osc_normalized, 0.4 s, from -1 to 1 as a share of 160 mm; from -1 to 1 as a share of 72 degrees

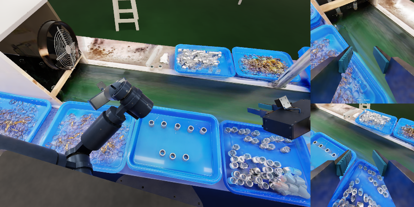R 499 -267 221, 57 43 -70, 60 -80 0, 43. L 484 349 109, 35 58 -74, 86 -52 0, 41. Base. Head 14 57. Camera 152 21 672, 52 12 -85, 25 -97 1

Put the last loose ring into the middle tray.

done
